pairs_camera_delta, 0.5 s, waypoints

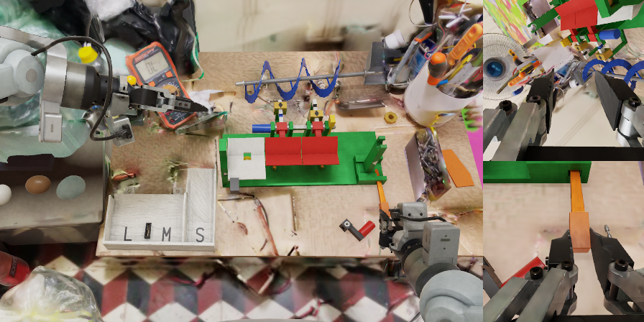R 297 105 865, -1 -33 94, 100 -3 0, 16. L -77 -91 728, 87 11 48, -47 -13 87, 35. Camera 844, -1 -44 -90

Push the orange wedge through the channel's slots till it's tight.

R: position x=-2 y=-11 z=+7 rotation rx=+0.1 ry=-0.2 rz=-0.1 grip=-16 | L: position x=+0 y=+0 z=+0 grip=+1
